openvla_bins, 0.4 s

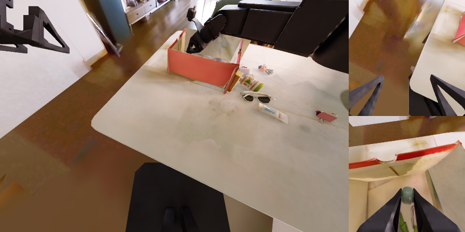R 74 -315 496, -54 9 84, 54 -72 43, 24. L -309 -160 242, -1 -1 100, 100 0 1, 99. Base. Camera 328, 1 -50 -87

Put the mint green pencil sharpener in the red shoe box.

127 131 136 129 128 128 0 128 128 128 128 128 128 252 128 128 128
